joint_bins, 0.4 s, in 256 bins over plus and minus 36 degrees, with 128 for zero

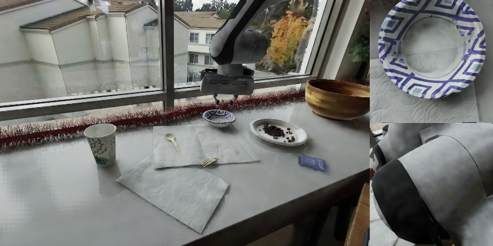R joints -21 28 1 -115 3 141 67, 566 -200 131, -2 5 -100, -70 -72 -3, 44. Camera 169 423 405, 62 -63 -46, -70 -71 2

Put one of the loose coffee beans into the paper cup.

91 105 127 82 124 151 161 147
